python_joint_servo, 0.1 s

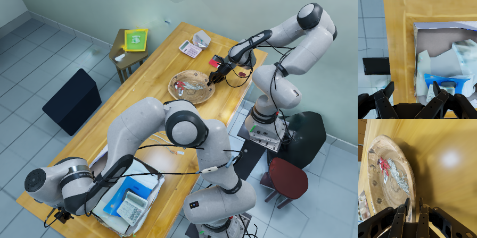R joints -115 49 59 -152 -13 163 -12, 377 -453 34, 38 52 -76, -44 -62 -65, 27. L joints 135 -38 -98 -120 -45 117 58, 487 564 207, 0 -3 -100, 0 -100 3, 89. Camera 3 560 1229, 29 -47 -83, -86 -51 -1
right.servo_j([-2.000, 0.851, 1.033, -2.655, -0.224, 2.836, -0.201])
right.gripper.move(0.027)
left.servo_j([2.349, -0.664, -1.719, -2.096, -0.779, 2.035, 1.014])
left.gripper.move(0.089)

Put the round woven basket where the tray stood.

right.servo_j([-2.050, 0.836, 1.072, -2.661, -0.216, 2.806, -0.201])
right.gripper.move(0.050)
